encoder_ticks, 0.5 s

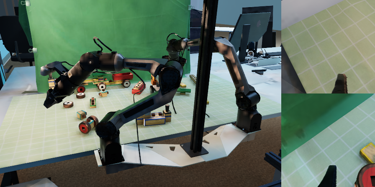R joints 21 122 -105 -48 52 82, 552 -232 153, 64 -40 -65, -59 -80 -9, 79. L joints 57 36 -31 2 43 -3, 110 475 187, 37 63 -68, 85 -52 -2, 52. Camera -689 424 499, 88 -31 -36, -33 -94 0
2283,3440,851,1503,2640,2977,79,2692,2459,1693,2074,2538,2012,52

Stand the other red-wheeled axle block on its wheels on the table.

2285,3443,924,1504,2614,2980,78,2690,2456,1690,2076,2531,2008,52
